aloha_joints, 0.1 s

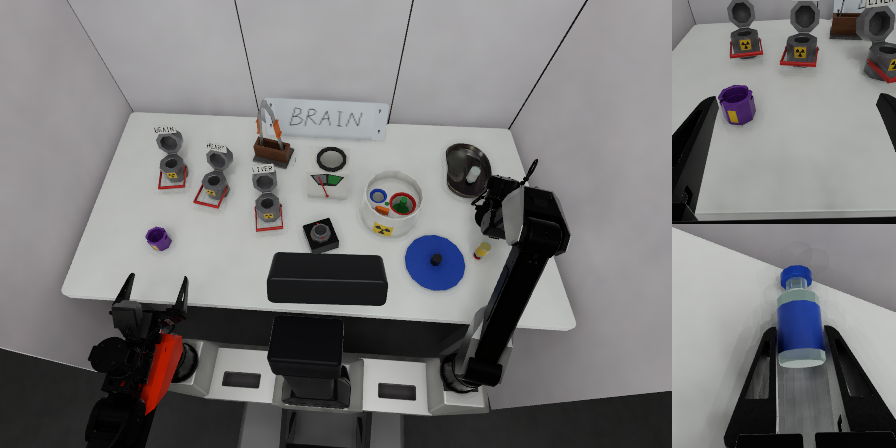R joints -12 126 -48 -35 -42 33, 396 -533 17, 42 -75 -51, -87 -50 1, 27. L joints -1 1 2 -1 3 1, 126 342 137, 100 -1 -2, -1 -100 -4, 103. Camera -125 -22 899, 48 0 -88, 3 -100 2
[-0.009, 0.014, 0.034, -0.013, 0.046, 0.023, 1.00, -0.217, 2.192, -0.835, -0.614, -0.727, 0.576, 0.26]

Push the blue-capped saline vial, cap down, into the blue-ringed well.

[-0.009, 0.014, 0.034, -0.013, 0.046, 0.023, 1.00, -0.211, 2.070, -0.929, -0.404, -0.730, 0.568, 0.00]
